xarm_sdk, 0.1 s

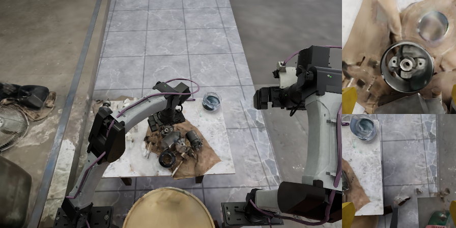R 279 -362 313, 47 -2 -88, -3 -100 0, 94. L 352 -1 74, 13 8 -99, 35 -94 -3, 94. Camera -122 -24 846, 57 0 -82, -3 -100 -2
right.set_servo_cartesian([279.3, -361.6, 312.5, 179.7, -28.1, -1.5])
right.set_gripper_position(850)
left.set_servo_cartesian([352.2, -0.7, 74.0, -178.1, -8.5, 20.0])
left.set_gripper_position(846)

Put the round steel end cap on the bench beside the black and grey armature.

right.set_servo_cartesian([279.2, -361.6, 312.5, 179.7, -28.1, -1.5])
left.set_servo_cartesian([357.1, -2.7, 46.5, -179.0, -8.5, 20.2])
left.set_gripper_position(848)
